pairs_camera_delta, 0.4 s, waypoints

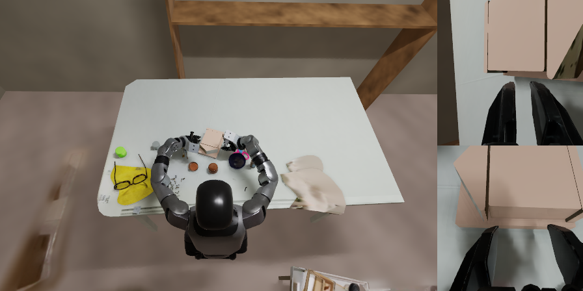R 28 -7 1157, -68 6 73, 33 -86 38, 44. L -101 -35 1169, 66 -16 73, -21 90 39, 13. Camera 1042, 2 -51 -86

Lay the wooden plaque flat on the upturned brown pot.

R: position x=-12 y=-1 z=+14 rotation rx=+0.7 ry=+0.0 rz=+0.5 grip=-1 | L: position x=+13 y=-4 z=+16 rotation rx=+2.0 ry=+0.9 rz=+0.6 grip=-1
